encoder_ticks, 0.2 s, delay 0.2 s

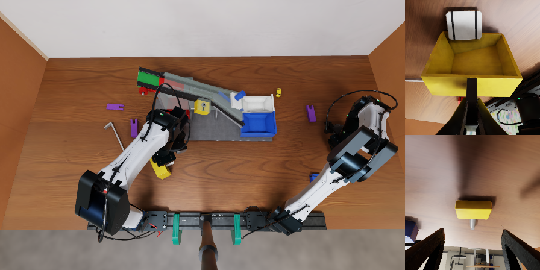R joints -39 137 109 -81 23 -49, 257 -544 46, -48 -13 -87, 24 -97 1, 58. L joints -26 96 72 -83 -12 34, 216 179 132, -17 31 -94, -88 -47 0, 10. Camera 49 9 891, 32 1 -95, 0 -100 -1
1605,3612,3294,1129,2313,1488,58,1749,3136,2863,1105,1917,2435,10

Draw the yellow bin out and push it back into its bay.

1605,3612,3294,1129,2313,1488,59,1847,2978,2784,1164,1999,2540,0
